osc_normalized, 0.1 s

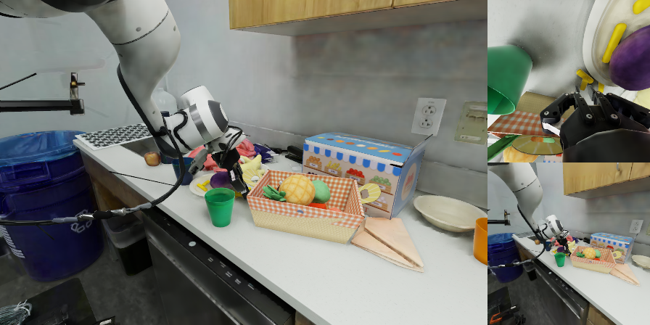R 654 167 16, 30 -27 -92, 67 74 0, 28. Camera 175 -345 403, 63 68 -38, 73 -68 -2

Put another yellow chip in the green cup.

[0.000, 0.000, 0.000, 0.000, 0.000, 0.000, 0.43]
